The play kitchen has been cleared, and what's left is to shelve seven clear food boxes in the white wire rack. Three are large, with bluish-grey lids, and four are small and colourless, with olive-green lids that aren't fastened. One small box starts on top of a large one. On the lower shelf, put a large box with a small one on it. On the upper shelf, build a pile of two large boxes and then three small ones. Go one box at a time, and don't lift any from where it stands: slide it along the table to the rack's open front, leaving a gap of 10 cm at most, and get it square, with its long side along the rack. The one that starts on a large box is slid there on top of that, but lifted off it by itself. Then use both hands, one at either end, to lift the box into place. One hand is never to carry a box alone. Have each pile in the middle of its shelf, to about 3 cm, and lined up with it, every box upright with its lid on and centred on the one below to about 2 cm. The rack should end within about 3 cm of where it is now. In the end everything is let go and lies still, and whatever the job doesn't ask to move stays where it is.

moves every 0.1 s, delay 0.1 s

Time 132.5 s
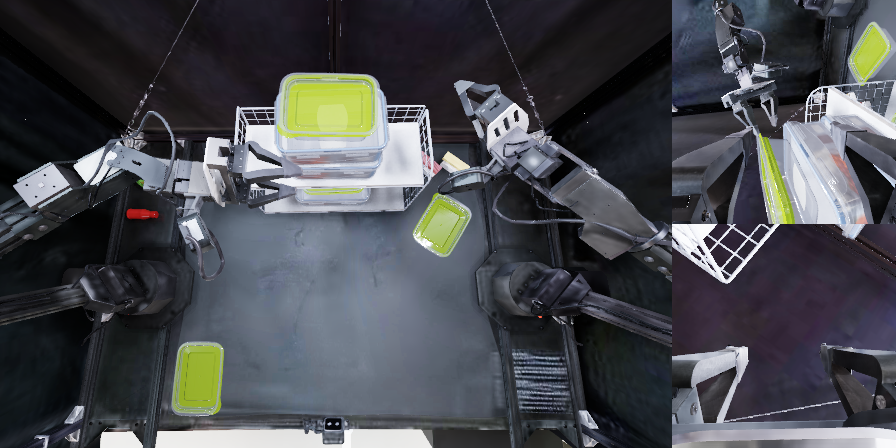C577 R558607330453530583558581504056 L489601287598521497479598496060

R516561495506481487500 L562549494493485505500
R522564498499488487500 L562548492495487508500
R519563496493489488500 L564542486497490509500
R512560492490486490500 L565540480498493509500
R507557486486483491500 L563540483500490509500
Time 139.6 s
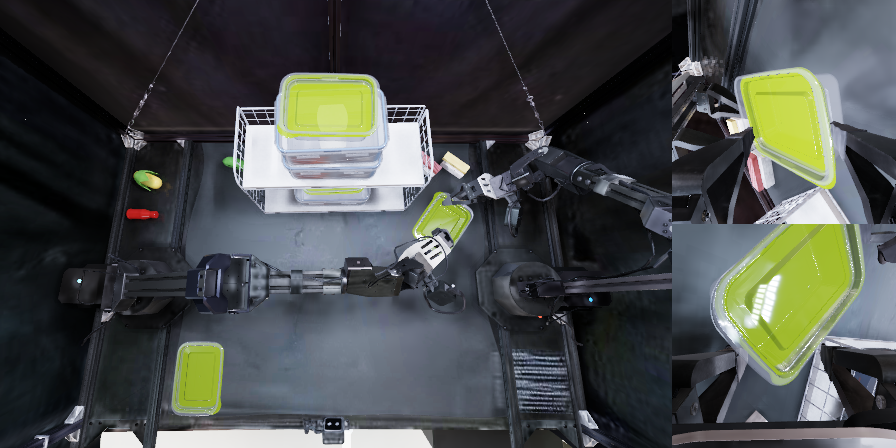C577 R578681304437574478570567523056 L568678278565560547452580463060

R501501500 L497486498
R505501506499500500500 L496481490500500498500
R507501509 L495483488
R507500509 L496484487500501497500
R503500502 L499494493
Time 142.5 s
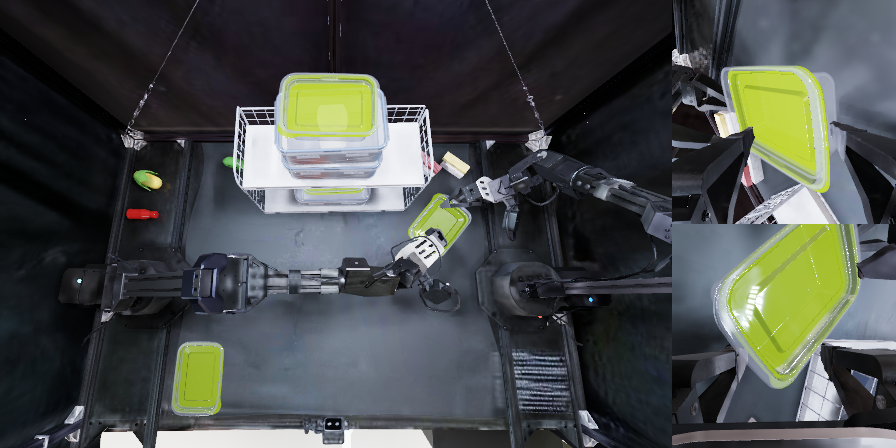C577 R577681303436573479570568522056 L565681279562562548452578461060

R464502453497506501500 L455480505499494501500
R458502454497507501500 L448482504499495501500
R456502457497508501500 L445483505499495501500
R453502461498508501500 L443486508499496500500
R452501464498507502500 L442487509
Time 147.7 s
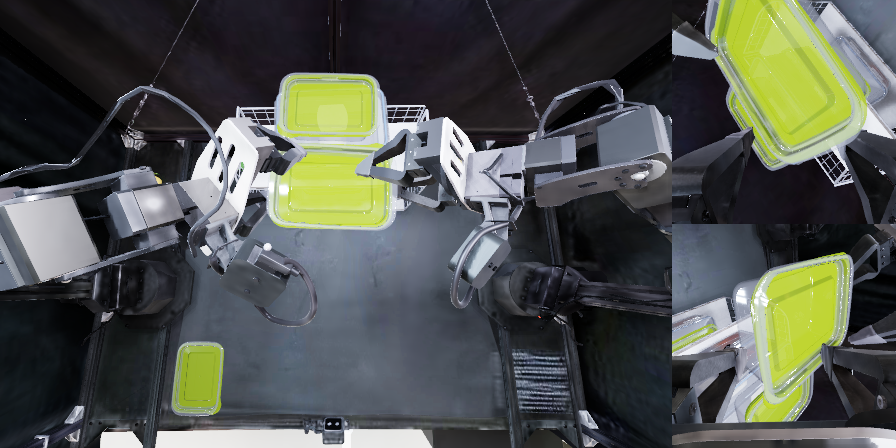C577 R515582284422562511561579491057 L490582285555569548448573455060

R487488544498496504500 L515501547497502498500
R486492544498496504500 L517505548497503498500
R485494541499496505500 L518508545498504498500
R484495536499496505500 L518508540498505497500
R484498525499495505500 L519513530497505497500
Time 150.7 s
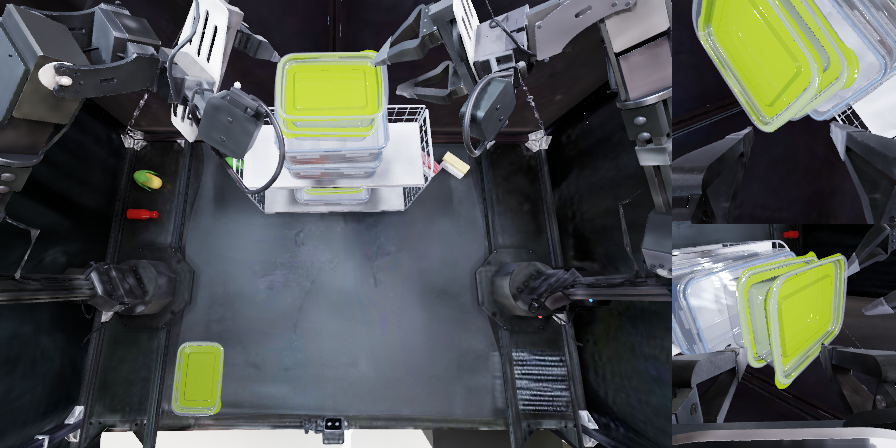C577 R522583319423563511562578491056 L479585316552571547451570448060

R504494457501497494500 L464518433489492507500
R498500456501496494500 L465526433489492508500
R491507460500496494500 L466534435490493510500
R486511462500495494500 L467539436492494512500
R477518463499494494500 L469545438494496513500
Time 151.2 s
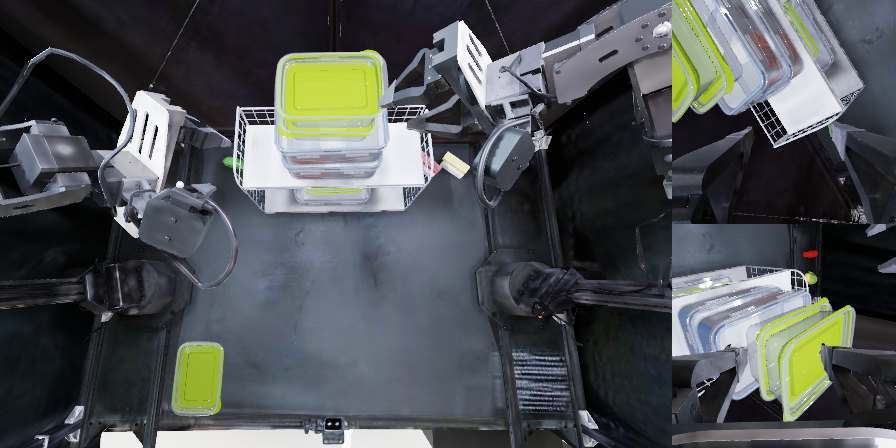C577 R522584303430570508570571494056 L463591287540582540454556432060

R471523464499494494500 L469549440496497514500
R462530463499493494500 L470552443499498514500
R456534460499492494500 L470554445502499514500
R452538456499492495500 L471554450505501513500
R450539454499492496500 L472552454507503511500
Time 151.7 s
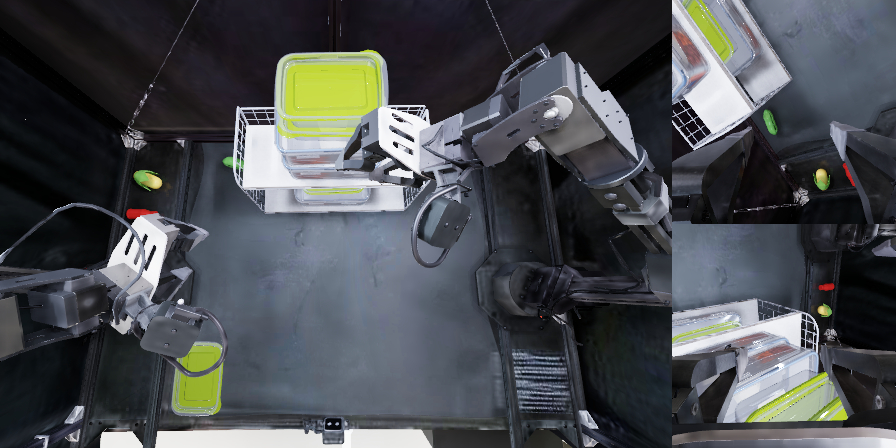C577 R508595287436577500577564500056 L449611260525589538449545427060

R449540452499492498500 L474550460509504509500
R450539452500492499500 L475547464511504508500
R451537450501492501500 L476543468512505506500
R452536448500492502500 L477541471512505504500
R454536446500492503500 L479539473512506502495
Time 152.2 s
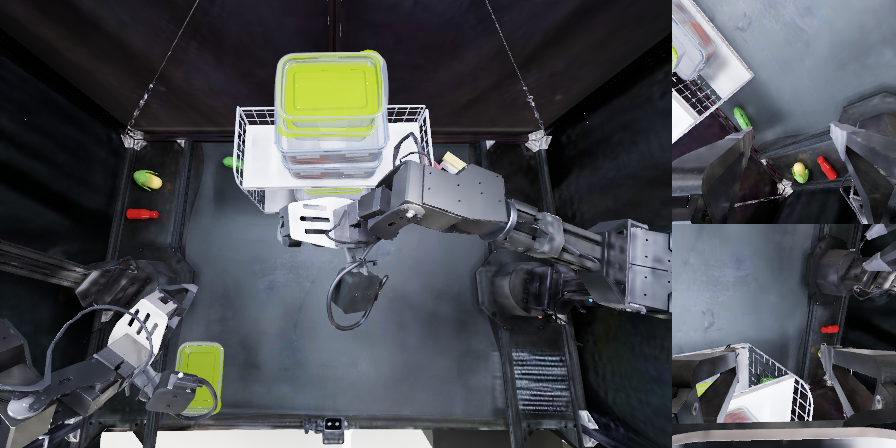C577 R486614268440580492579560509056 L438629242519587545442547434060

R456536447500493503500 L480537475512506501495
R457535445500493505500 L481536476512507499500
R458534443500493506500 L481535477512507498500
R460532442499493507500 L481533477511507496500
R462532442499494508500 L481532478510507495500
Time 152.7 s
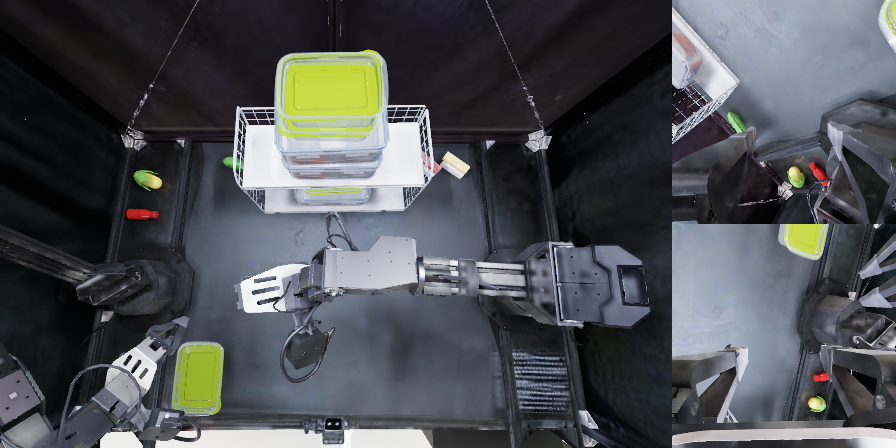C577 R469632248440579486578561516056 L430642231525581553439556444056

R463531441498494510500 L481532478508507494500
R464531439498495511500 L480532479508507493500
R465531438497495512500 L478533477506507492500
R465529438496495514500 L476535476505507492500
R466526441495496515500 L475535473502506492500
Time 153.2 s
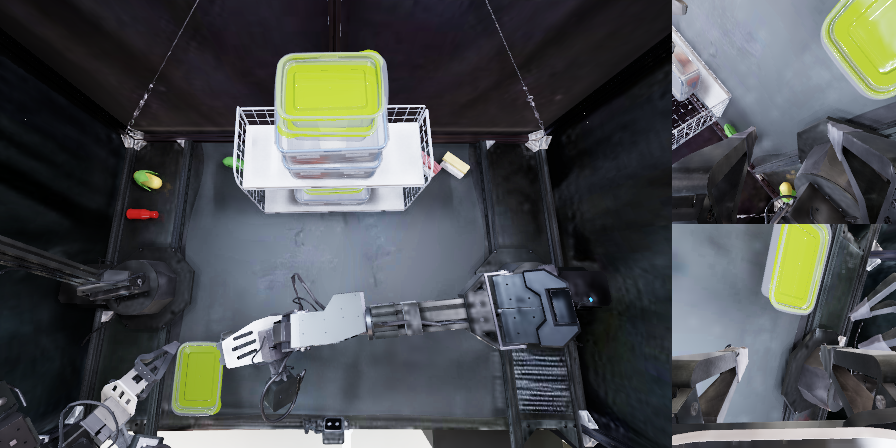C577 R452655222434572479569569521056 L420656217540574555441566454056

R467522445494498516500 L475535472501505491500
R472514452494499516500 L476533475500503492500
R476508459494499516500 L478530476499503493500
R482497471495500513500 L484522481498501496500
R486492479496500511500 L489516487499501497500
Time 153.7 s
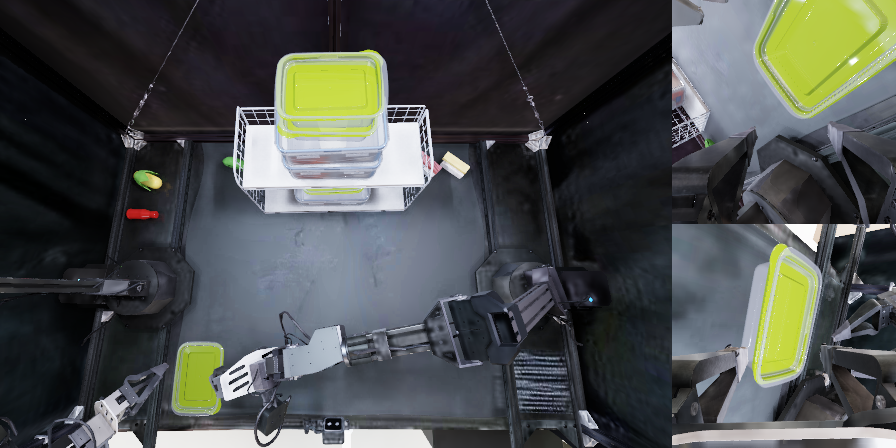C577 R441672203424559473556581518056 L409669205550571549446570454056

R491484488497500508500 L495509495
R494481491498500506500 L499505500
R496478492499499505500 L500502502
R497480492499499504500 L501502502
R498479492499499504500 L501501502
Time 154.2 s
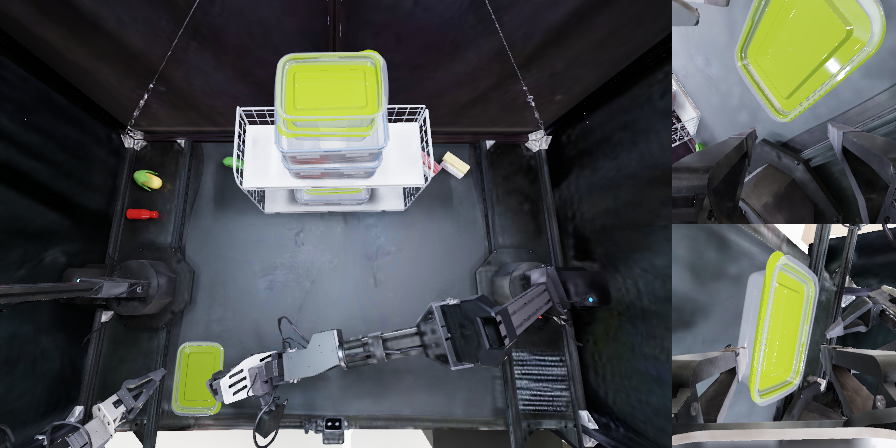C577 R439674201421555473553583516056 L406672202551571548446570453056

R498480492499499504500 L501501502
R498480492499499504500 L501502502
R498480492499499504500 L501502502
R498480493499499505500 L501501502
R498481493499499504500 L501501502
R498479493498500504500 L501501503
R498480493499500504500 L501501503
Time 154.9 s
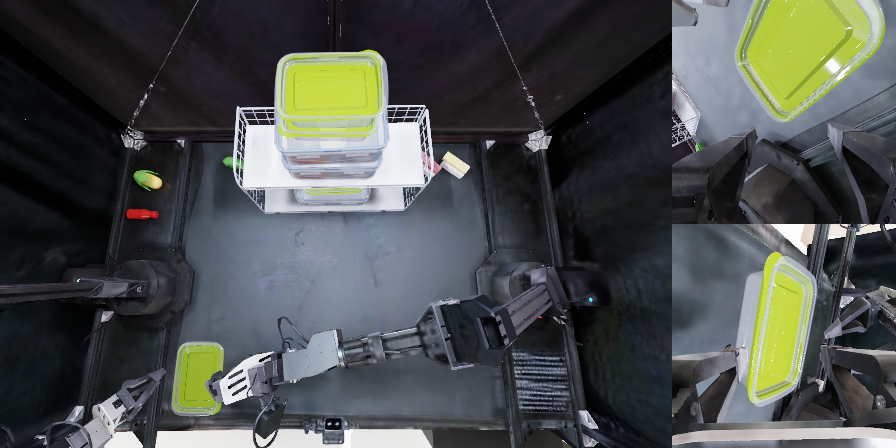C577 R439674201421555472552584517056 L406672202551571548447570453056

R498480493499500504500 L501502502
R499481492499499504500 L501501502
R499481492499499504500 L501501502
R498481492499499504500 L501501503
R498481492499499504500 L501501503
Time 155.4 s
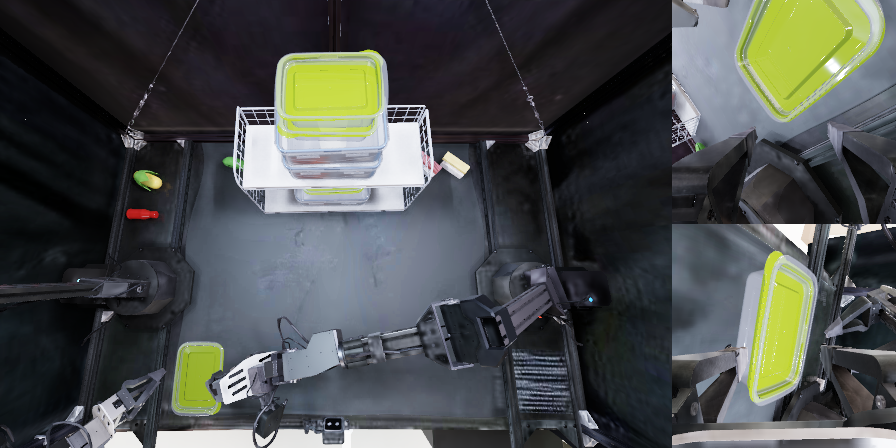C577 R439674201421555473552584516056 L406672202551571548447570453056

R499480492499499504500 L501502503
R498480492498499504500 L501502502
R498480492499499504500 L501501503
R498480493499499504500 L501501502
R498480493499500504500 L501501502
R498480493499500504500 L501501502
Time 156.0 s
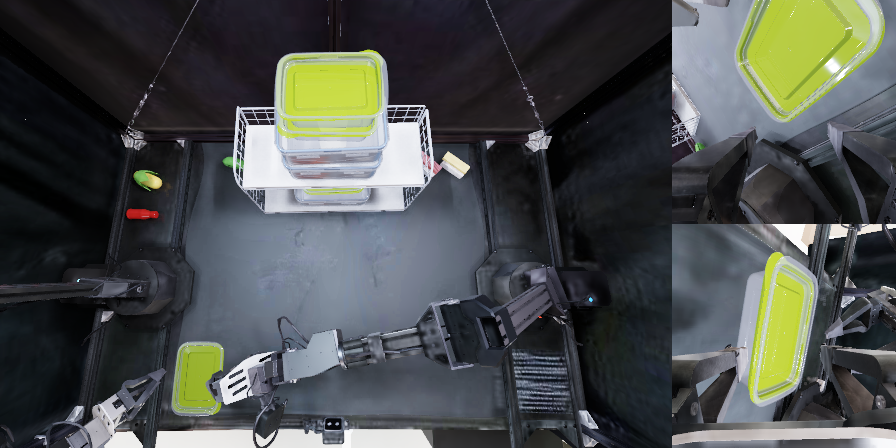C577 R439674201421555472553583517056 L406672202551571548446570453056

R498480492499499504500 L501501503
R498479492499499505500 L501501503503500498500
R498481492498499504500 L501501503
R499480492498499504500 L501501503
R499481492499499504500 L501502503
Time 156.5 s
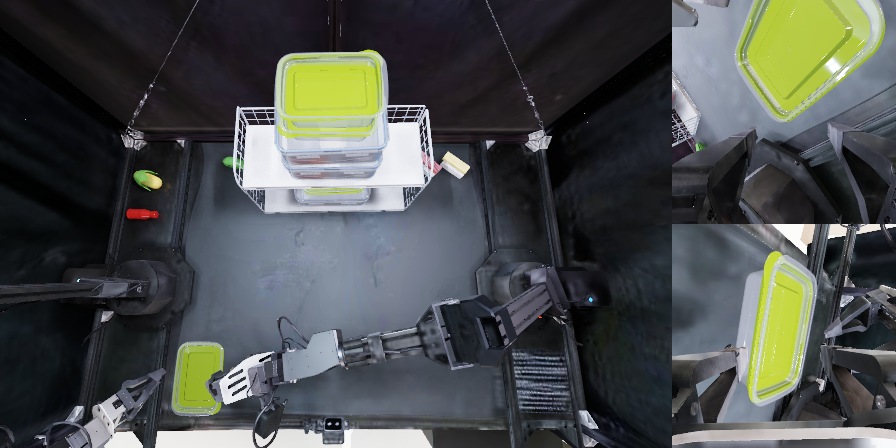C577 R439674201421555472552584516056 L406672202551571548447570453056

R498480493499499504500 L501501502
R499481493499500504500 L501501502
R498486493499500504500 L504506504
R497491492499499504500 L507511507503500498500
R495500490499499504500 L511520507503499498500
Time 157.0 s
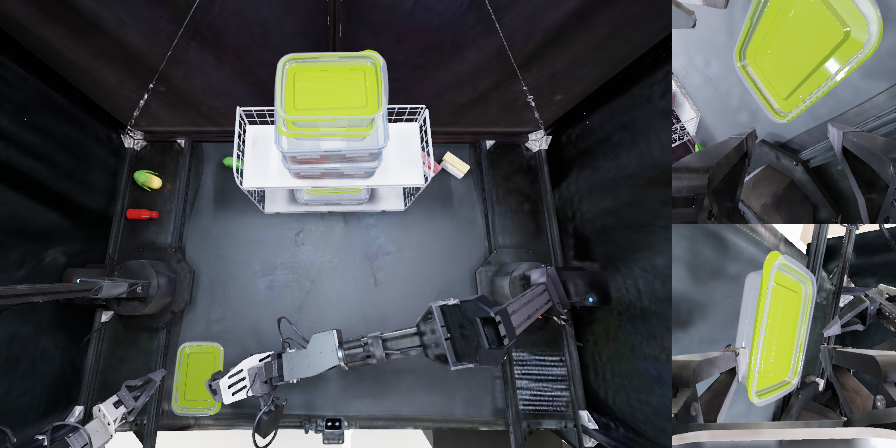C577 R438674201421555473552584516056 L406673201552571547447570453056

R493505489499499503500 L514527509503499498500
R490500491499499503500 L514524510503499498500
R487491490499499504500 L513518510504499498500
R485483494499500505500 L512511510504500499500
R484479497499500504500 L512506510504500499500
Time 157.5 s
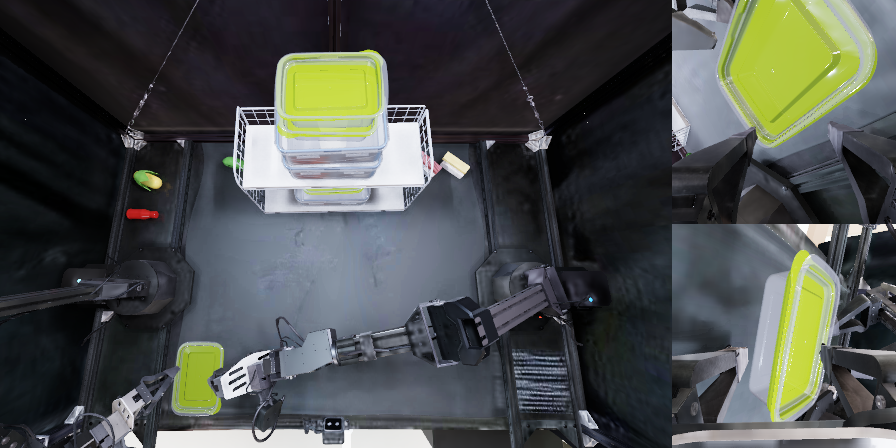C577 R436682200422555472553583517056 L410681201552572547447570452056

R485476498499500505500 L512504510504500499500
R487476499499500505500 L512503510504500499500
R489477502499501505500 L511502509504499499500
R490475505499501505500 L509502510504499498500
R491474507499502505500 L508501509504500498500
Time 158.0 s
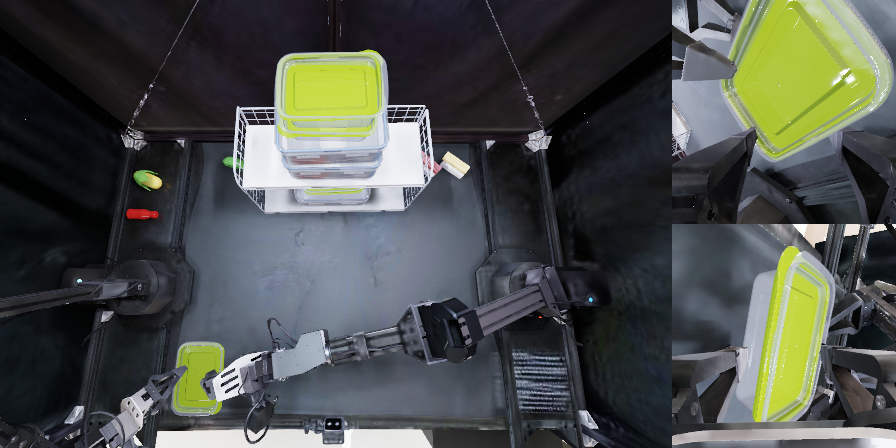C577 R432682199421555472552583517056 L413681201552572547447570451056

R492475508499502505500 L507501510505500498500
R492474505499501505500 L507501510504499498500
R493475504498501505500 L507502510504499498500
R493474503498501506500 L507501510504499498500
R494474501499501506500 L507501510504499498500
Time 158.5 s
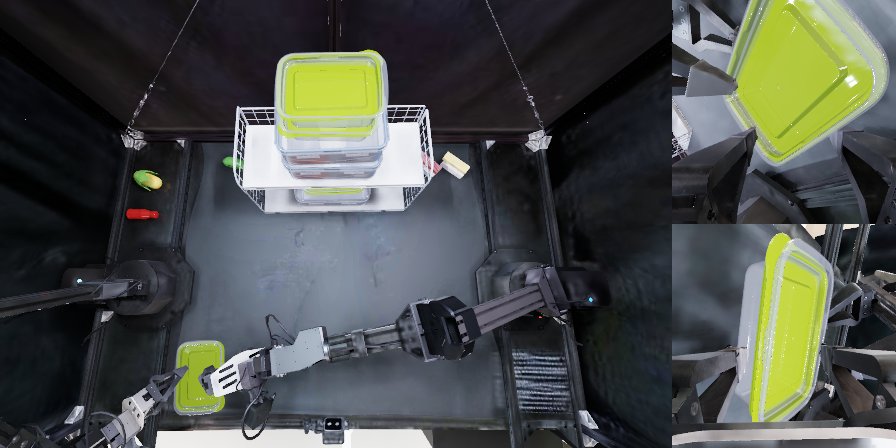C577 R431682202421555473553583517056 L414681201552571547448570451056

R494474501499501506500 L507501510504499498500
R495476500499501505500 L507501510504499498500
R495476500498501505500 L507501509504499498500
R495474499498500505500 L507501510504499498500
R495476499499500505500 L507502510504499498500
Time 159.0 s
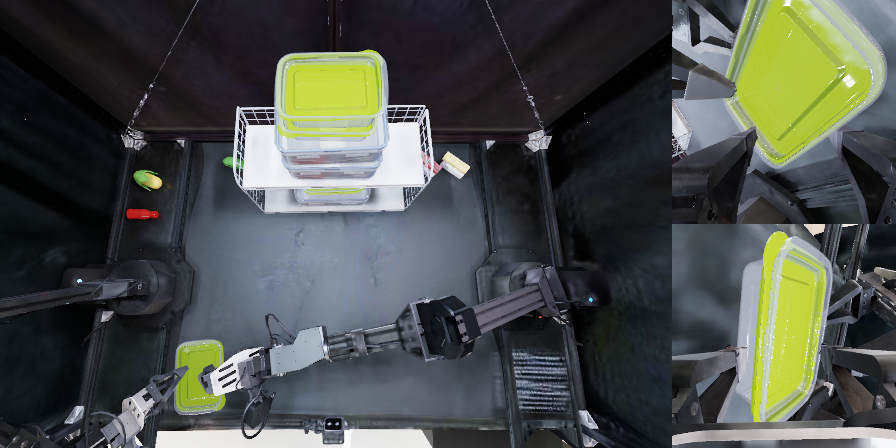C577 R431681202421555474552584517056 L414681201552571547448570451056

R495475500499500505500 L507501510504499498500
R495475499499500505500 L507501510505499498500
R495475499499501505500 L506502510504499498500
R495475499499501505500 L506501511504499498500
R495475497499500506500 L506501510504499498500
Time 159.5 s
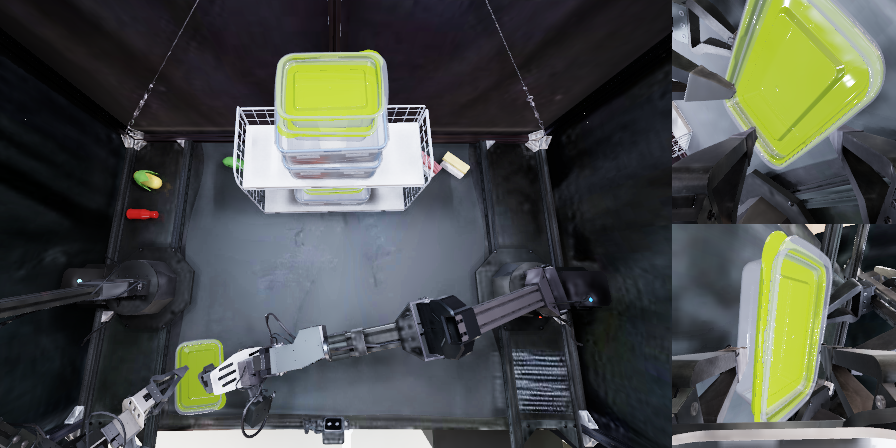C577 R431681203421555474553583517056 L414681201553571547448570452056

R495475498499500506500 L506501510504499498500
R495475498498500505500 L507501510504499498500
R495474498498500505500 L506501510504499498500
R495475497499500505500 L506501510504499498500
R495475498499500505500 L506501510504499498500
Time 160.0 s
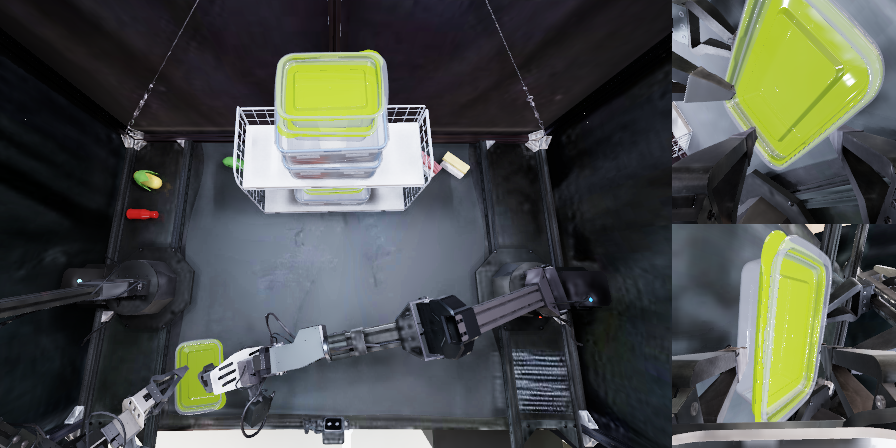C577 R431681203421555474552584516056 L414681201552571547448570452056

R495474498499500506500 L506501510504499498500
R495475498499500506500 L506501510504499498500
R495474497498500505500 L506501510504499498500
R495475498498500505500 L507501509504499498500
R495475498498500505500 L507501510504499498500
R499470499499500505500 L508501511504498498500
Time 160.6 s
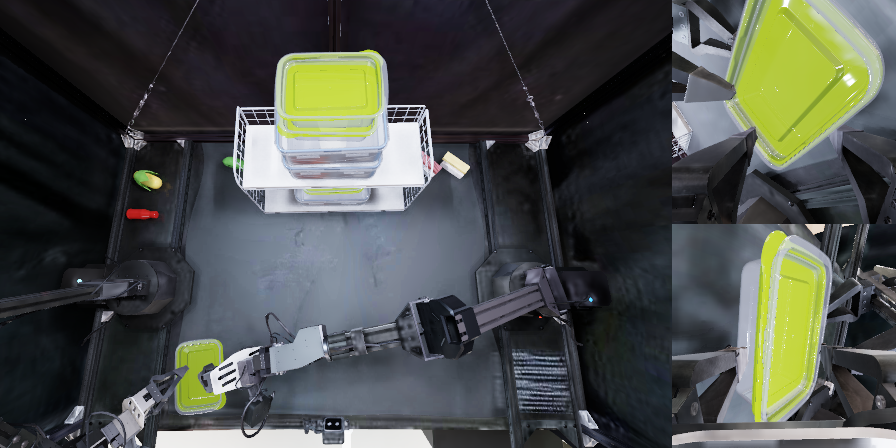C577 R431681203421555473552584516056 L414681201552571547448570452056

R503464500499499505500 L510501513505497499500
R512465509500499504500 L519501519505492498500
R517461518499499503500 L524501524505489498500
R524465527499499502500 L532501528506484497500
R530471533499499500500 L538500530506480497500
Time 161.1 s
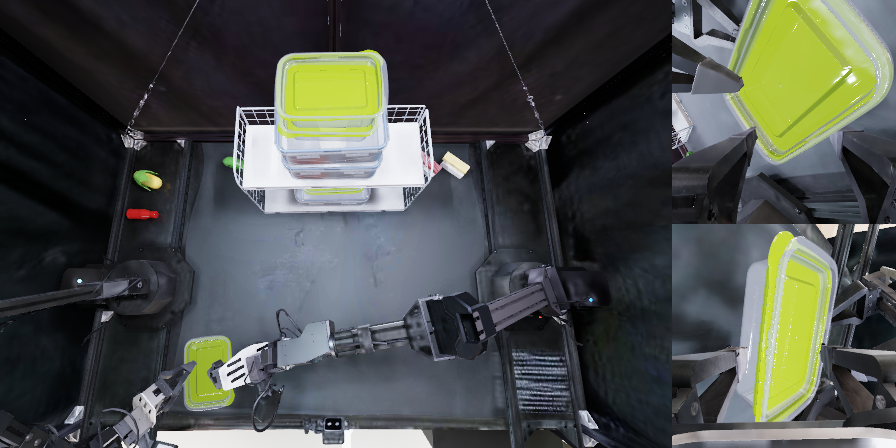C577 R437682206424558472554581520056 L420681204549570552453571448056

R535472534499499500500 L543500532506478497500
R538474534499499499500 L546500532506477497500
R539476534498498500500 L547500533506476498500
R540478532498497500500 L549500533506476499500
R539480533497497500500 L550499534506476499500
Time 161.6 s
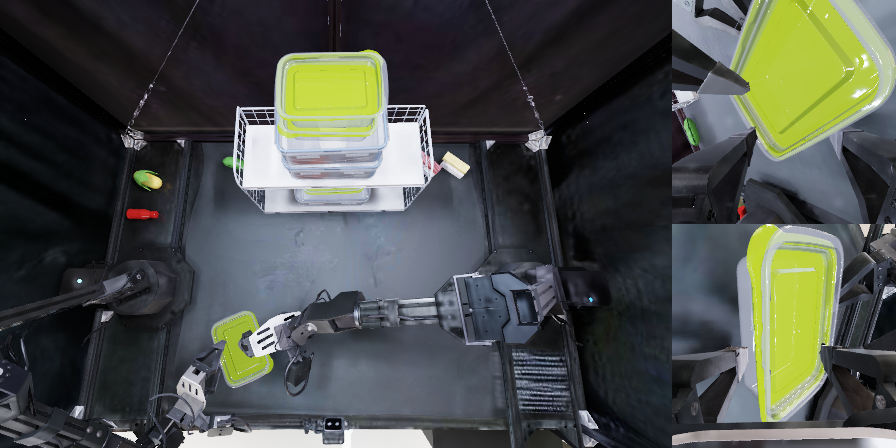C577 R454683221429564469558577526056 L439681215530566569474575439056

R539481532497496500500 L552500534506477499500
R537483530498494501500 L552500535505479500500
R536484530498493502500 L553500535504480500500
R533484527498491501500 L553499537503482500500
R531485526498489501500 L552499539502483500500
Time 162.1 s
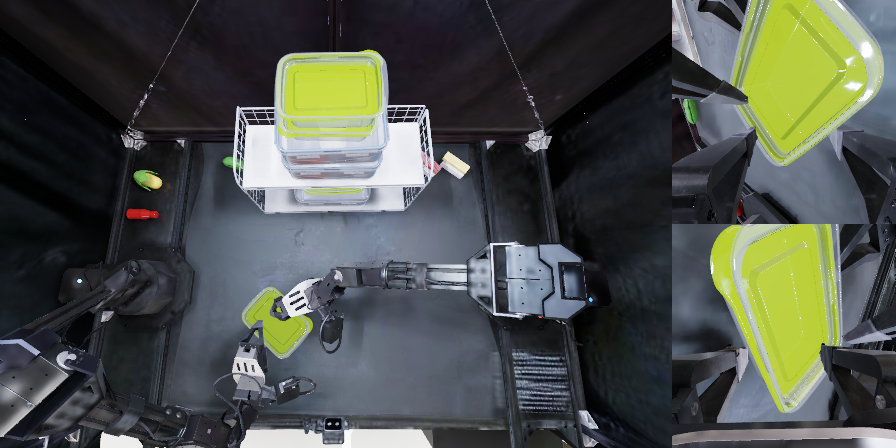C577 R471684239435566463558575531056 L461681226507564576495577436056

R525485522499488501500 L546499538502486500500
R521485517500488501500 L540499536501488501500
R513485506500490502500 L528500529502492501500
R507484499500492503500 L518499523502494500500
R502484492500495503500 L509498516502497500500
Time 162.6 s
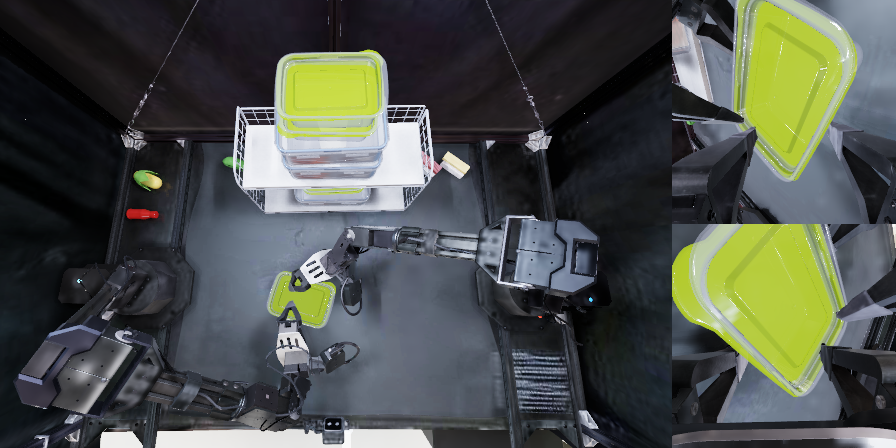C577 R480684252441567455555574538056 L478682236494566575505575434056

R500484488500497503500 L504498514503498500500
R498484487500497503500 L502499514503498501500
R498484487500497503500 L502498514503498501500
R498484488500498503500 L502499513503498501500
R498484489500498503500 L501498513503498500500
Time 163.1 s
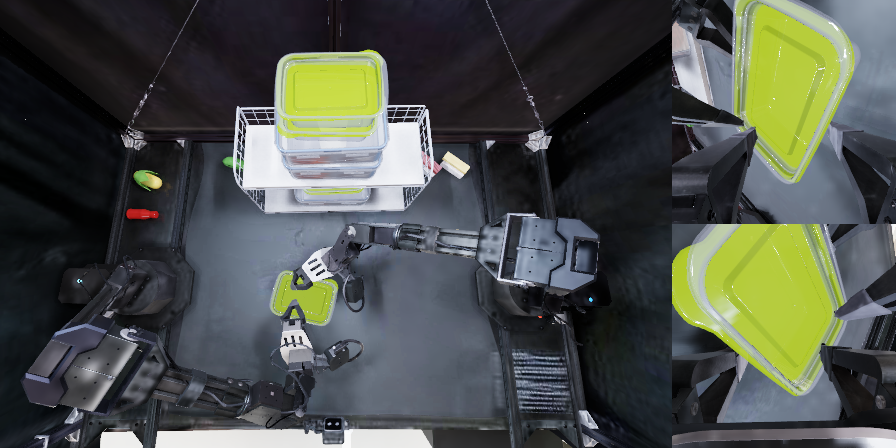C577 R481684253442567453555574539056 L480682236494566575506575434056

R498485489500498503500 L501498513503498501500
R498484488500498503500 L501498513503498501500
R498484488500498503500 L501498513503498500500
R497483488500498503500 L501498513503498500500
R498484488500498503500 L501498513503498500500
R498484489500498503500 L500499513503498501500
R498484488500498503500 L501499513503498500500
R498484488500498503500 L501498513503498500500
R498484489500498503500 L501499514503498500500
R498484488500498503500 L501498513503498500500
R498484488500498503500 L501499514503498500500
R498484488500498503500 L500498513503498500500
R498484488500498503500 L500498513503498500500
R498485489500498503500 L500499514503498501500
R498484489500498503500 L501498513503498500500
R498484488500498503500 L500499513503498501500
R498484489500498503500 L500498513503498500500
R498484488500498503500 L501499513503498500500
R498484489500498503500 L500499514503498501500
R498483492501499503500 L499499513503498501500
R497481498502500503500 L498500511503498501500
R498482507502501503500 L497500503502499501500
R498482516502502504500 L495500495501500501500
R502481523501504503500 L494494484500502500500
R507480530501506503500 L494488476500505499500
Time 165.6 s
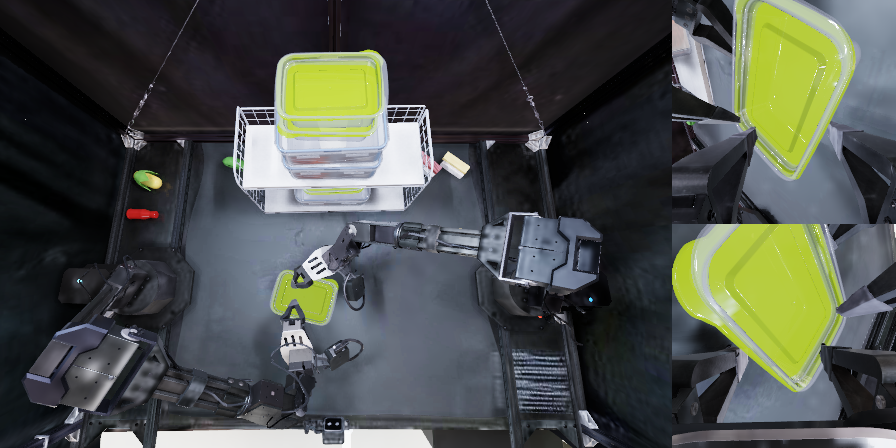C577 R481683254442568454555574539056 L479682236493566575506575434056

R516471527500515504500 L487480479499513501500
R524465521500523505500 L481473485497521502500
R532459505500530506500 L472468503497529503500
R538459492500534506500 L467467516497534503500
R537465472498534504500 L467474534498537501500
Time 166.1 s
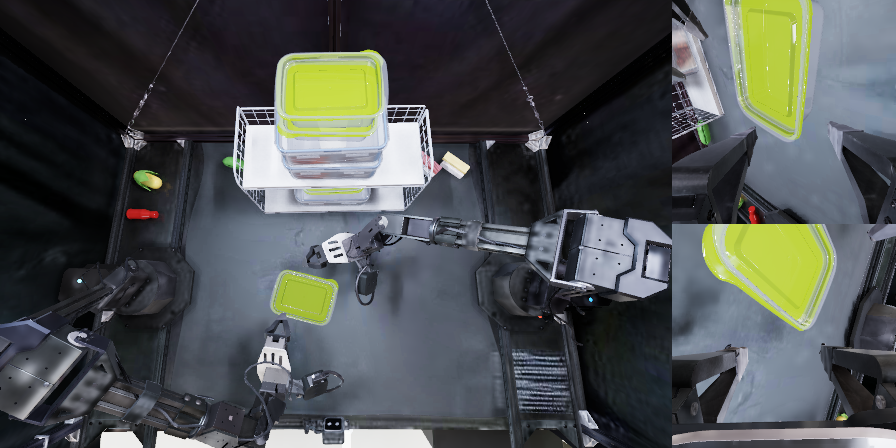C577 R490673265428565475561576521056 L472673230512570571483572432056

R536474459497532502500 L467481545499538500500
R528484457497534501500 L474495549500538499500
R520490461497536501500 L481505549501537499500
R509504468500533498500 L493514539502532500504
R504517472501530493500 L502518527502528500500
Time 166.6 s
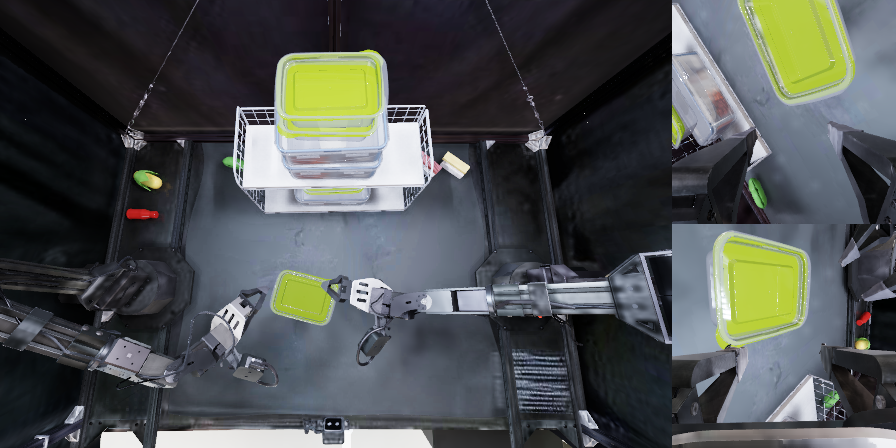C577 R502666249424564513562577484056 L462667246550571550450570450056

R499519482500523492500 L505517515502519502500
R498513489500515494500 L504514509502512503500
R498505494501507498500 L500510505502506503500
R498499497 L497509504502503503500
R498496496 L495509505502500503500
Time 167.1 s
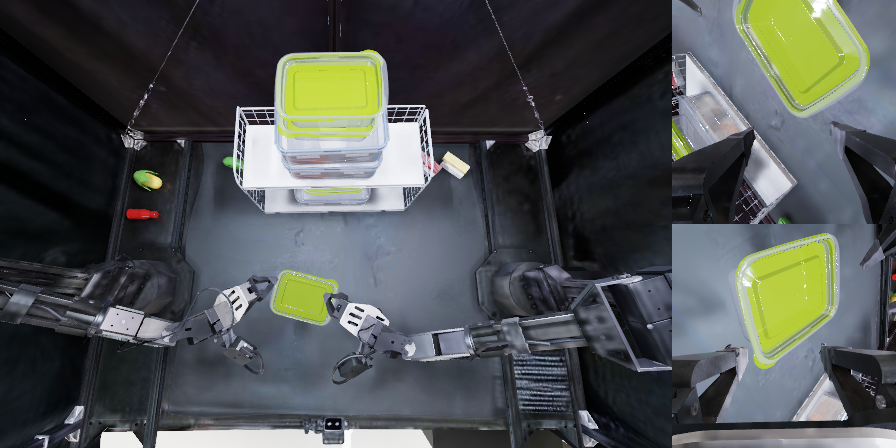C577 R502673243436570532562572468056 L465669250561570537440571463059

R498495496 L495508505502500502500
R498494496 L495508506502499502500
R498494496 L495508505502499503500
R498494496 L494508505502499503500
R498494496 L495508505502499503500
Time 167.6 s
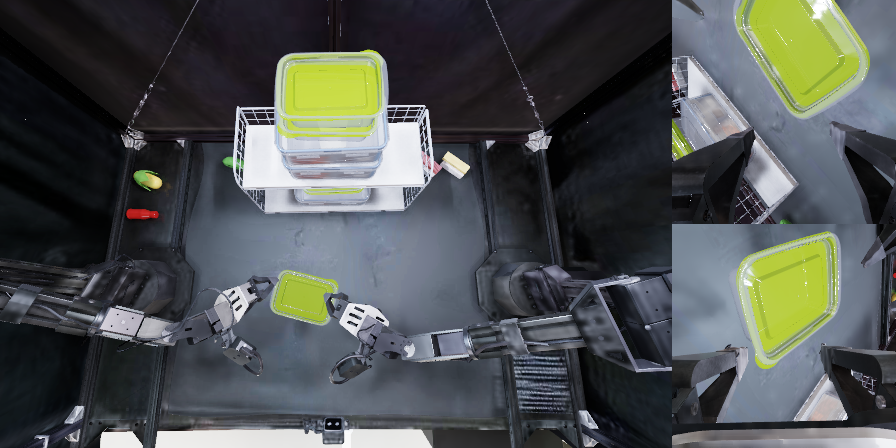C577 R502673243437570533562571468056 L465669250562570537441572464059

R498494496 L495508505502499503500
R498496496 L495508504502500503500
R499496498 L495508504502500503500
R499496498 L495508504502500503500
R499497499 L495508505502499503500
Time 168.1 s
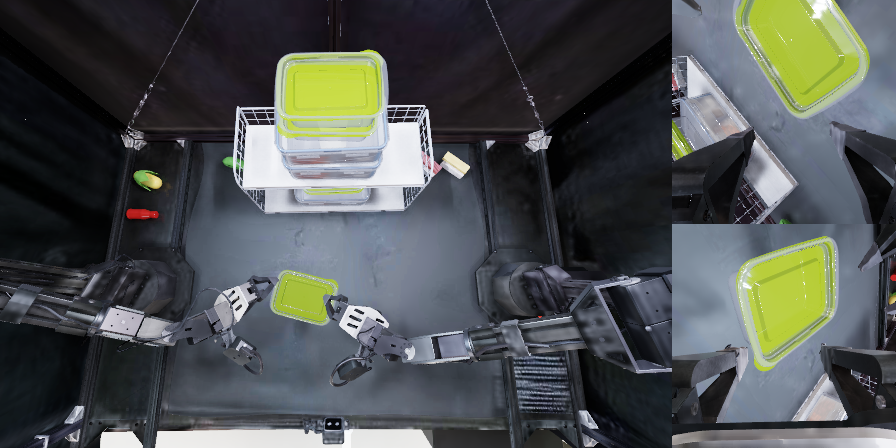C577 R502672242436569533562572468056 L465670250561570537441572463059

R499498500 L495508505502500503500
R499497500 L496506505
R500497500 L496506504
R499497499 L496506504
R499498499 L496505504
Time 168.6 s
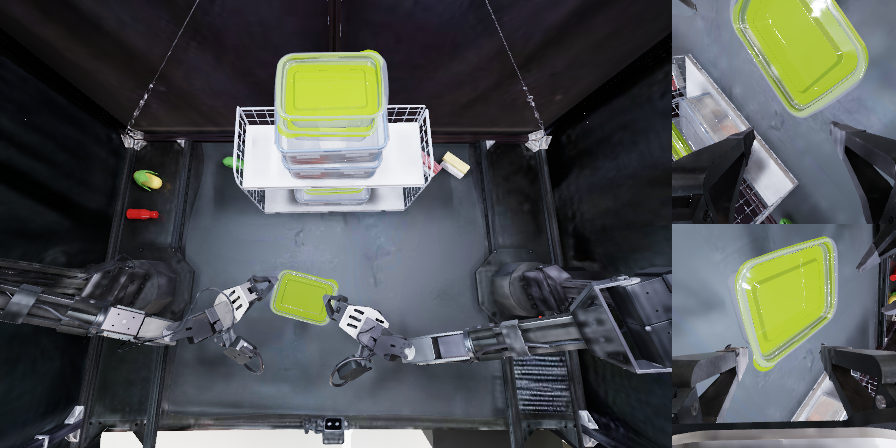C577 R502672242436569533562572468056 L465670251561570537440571464059

R500498500 L496506504
R499497500 L496506504
R499497500 L496506504
L496506504
R499498500 L496506504
R500497500 L496506504
R500498500 L497505503
R500505500500500500500 L496511504
R501511501500500499500 L496515505
R501522504500501498500 L496525505
R501528505500502497500 L496532506501499502500
R498526505500502498500 L498531505
R494519506 L500526504501500502500
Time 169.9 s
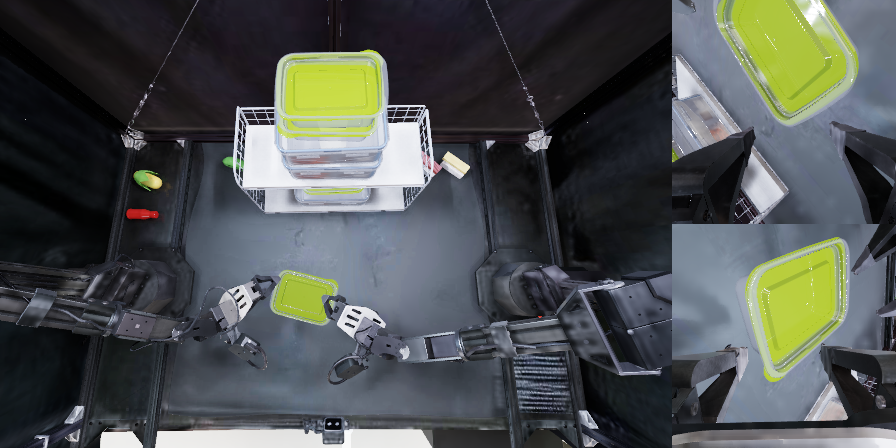C577 R501678242436570533561572467056 L465677251561570537441571463059

R490510507 L506516502
R488504508 L510508501501500501500
R488501507 L511503500
R489500508 L512500499
R491499507 L510500499
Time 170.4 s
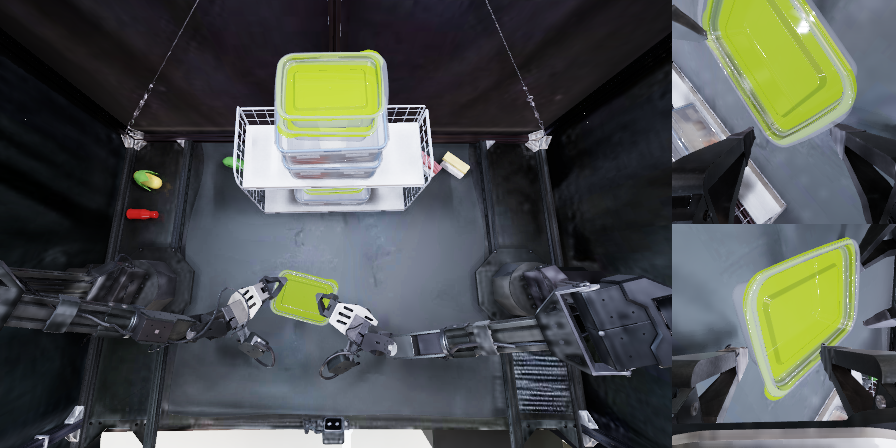C577 R497681243437570533562571467056 L469681251561570537440571464059

R493500507 L508501499
R494499508500501501500 L506501500500500500500
R495498508 L507498499
R494495509 L508496498500501498500
R493494510 L509496497
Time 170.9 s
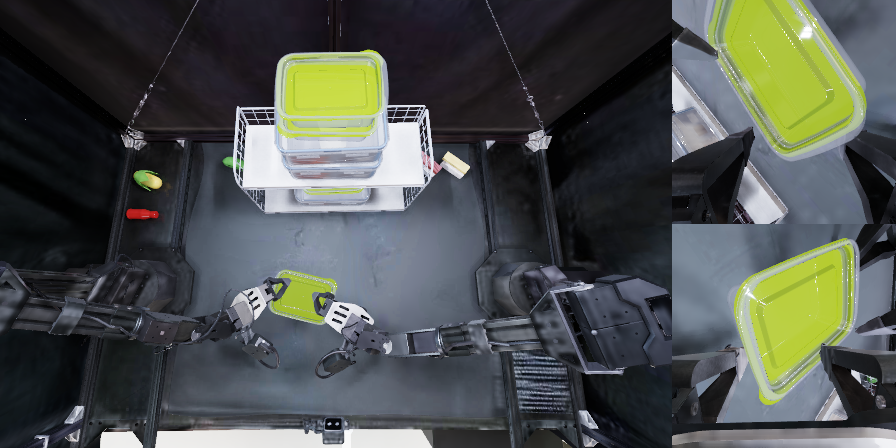C577 R495681243437570533562571467056 L470681250560571537439571464060

R494494511 L509495497499501497500
R493494511500502503500 L509496496499501497500
R493494511500502503500 L509495497
R493493510 L508495496
R494494511 L508495497
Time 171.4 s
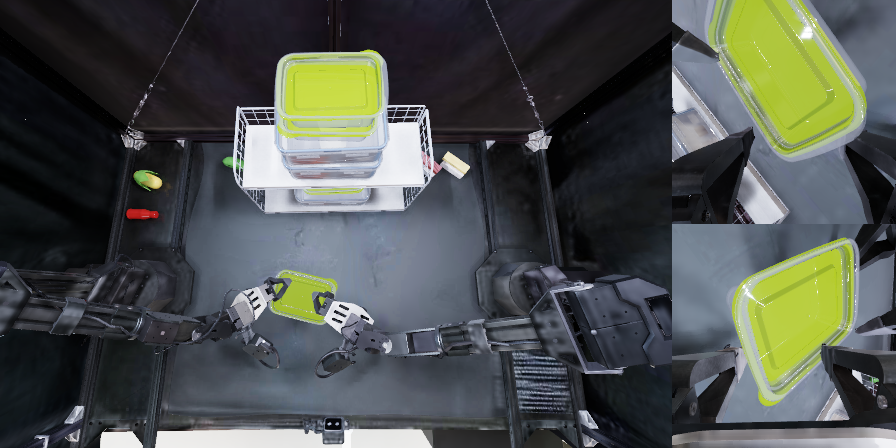C577 R495682243437570533562571466057 L470681250561570537439571464060

R494494510 L508495497
R493494510 L508495497
R494494510 L508495497
R494494510 L508495496
R493494511 L508495497
R494494510 L508495496
R494494511 L508495497
R494494510 L508495496
R498495513501501501500 L509497498
R503496517 L510499499
R508495523 L514499503
R511493530501502503500 L517498506
R519493541502505503500 L523498516501498497500
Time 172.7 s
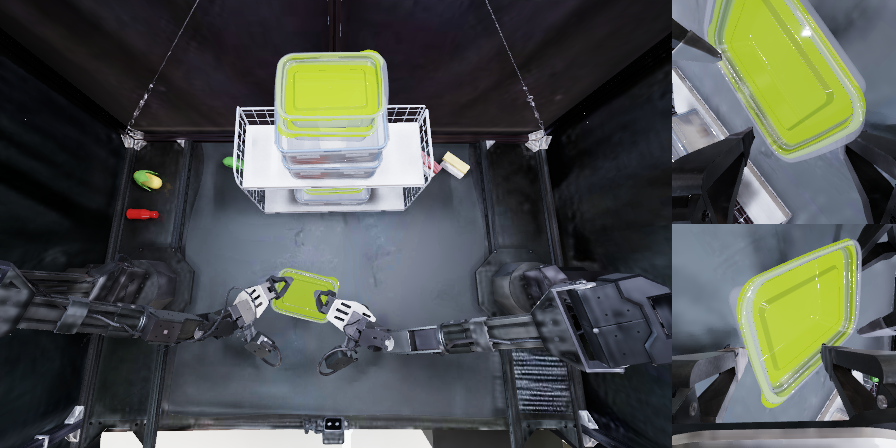C577 R497682245437570533562571467057 L472682251562570537440572464060

R524493547502506504500 L528497523501495496500
R530493552503508505500 L532496533502492495500
R532493555505508507500 L534496539503490493500
R532494552506508507500 L534495541504489492500
R531494547507506507500 L533494540505490492500
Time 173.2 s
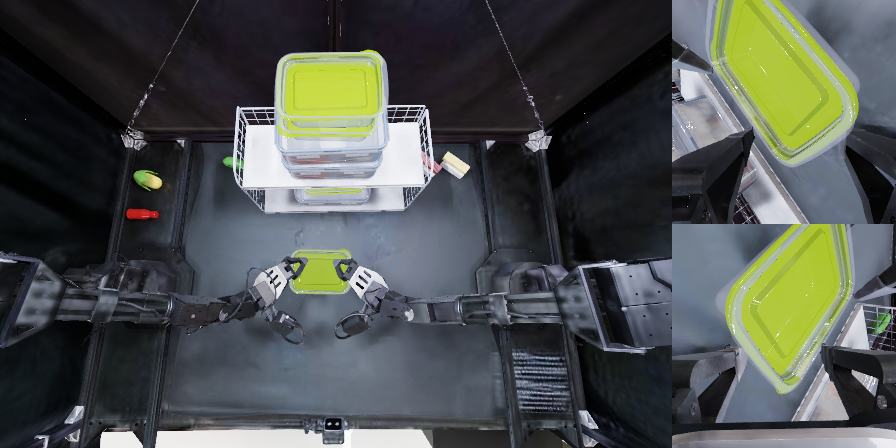C577 R508682265437565542553576462057 L482682264560566545447575460060

R522493533505504505500 L526494529504493494500
R515495521504502504500 L519494520503496495500
R507495510503500502500 L512494510502498496500
R504496504 L509495505501499497500
R502495501 L507495502
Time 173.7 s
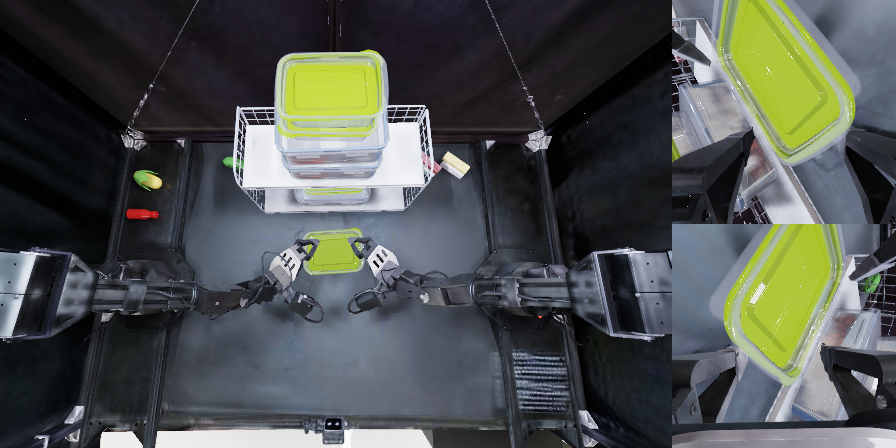C577 R516682276437560549546580463056 L489682274560561552455579459060

R501495500 L507494501
R501495500 L506495501
R501495500 L506495501
R501496500 L506495501
R501495500 L506495501
R499490499501499502500 L509487501501500497500
R498486499 L512479501501500495500
R495469498500498503500 L513463500501500495500
R492454496500498504500 L512449499500501494500
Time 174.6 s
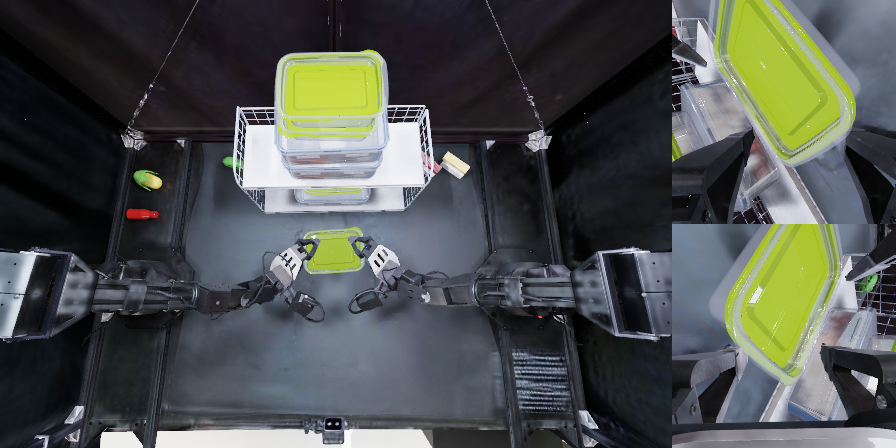C577 R516680277436559549547581464056 L489681274559561552454579460060

R492440496499498504500 L510435498499501494500
R492432495499499504500 L509427499499501495500
R493427494498499505500 L509423499498500495500
R493424495497500505500 L508421498498500494500
R493424494497499505500 L508420498497500494500
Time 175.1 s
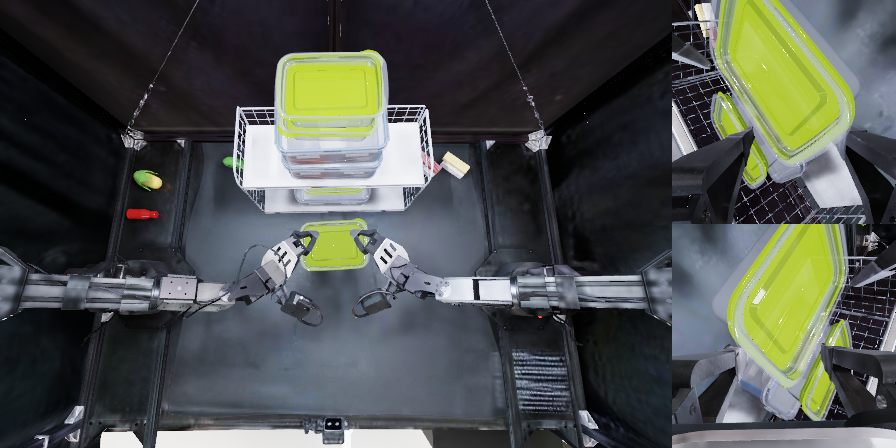C577 R516657277436559549549581467056 L489657275560560552452580463060

R492424494497499505500 L507420498497500494500
R492425494497499505500 L507420497498500494500
R493425494498499505500 L507422497498500494500
R493426494498499505500 L508422497498501495500
R492427493498498504500 L508423497498501495500
